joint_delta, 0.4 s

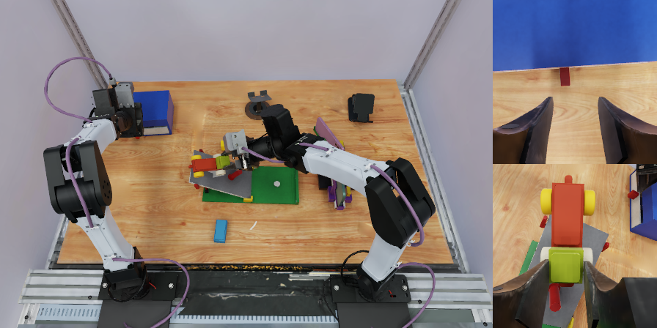R joints 39 98 68 -2 -49 -49, 287 76 186, -5 94 -35, 91 19 38, 32. L joints 11 106 72 -10 8 8, 470 382 91, 71 0 -70, 0 -100 0, 41. Camera -196 -4 958, 52 2 -85, 1 -100 -2

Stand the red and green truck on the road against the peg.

R467550564470481688468 L507522471560476480499
